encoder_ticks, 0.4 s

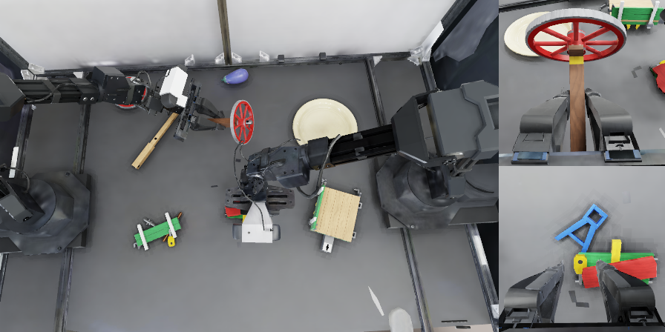R joints -1 21 13 18 60 -96, -42 -59 55, -27 -3 -96, 9 99 -5, 33. L joints 40 17 31 81 -51 -44, 176 21 119, -24 -89 -39, -96 27 -2, 14. Camera -162 -30 810, 31 -1 -95, -6 -100 -1
2031,2282,2193,2252,2733,959,33,2504,2243,2405,2970,1470,1542,14

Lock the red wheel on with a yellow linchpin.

2033,2291,2216,2258,2701,949,35,2504,2243,2405,2970,1470,1542,0
